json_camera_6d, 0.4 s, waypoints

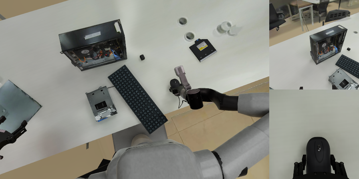R 254 -14 974, -8 -24 97, 95 -32 0, 57. L -420 114 554, 15 -67 73, 98 20 -1, 71. Camera 1006, 0 -21 -98
{"right": {"position": [0.254, -0.014, 0.974], "rotation": [-0.306, -0.919, -0.248, 0.949, -0.315, -0.001], "gripper": 0.057}, "left": {"position": [-0.420, 0.114, 0.554], "rotation": [0.134, -0.714, -0.687, 0.980, 0.197, -0.014], "gripper": 0.071}}

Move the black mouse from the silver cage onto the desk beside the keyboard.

{"right": {"position": [0.255, -0.007, 1.003], "rotation": [-0.310, -0.918, -0.248, 0.948, -0.319, -0.005], "gripper": 0.041}, "left": {"position": [-0.420, 0.114, 0.554], "rotation": [0.134, -0.714, -0.687, 0.980, 0.197, -0.014], "gripper": 0.071}}
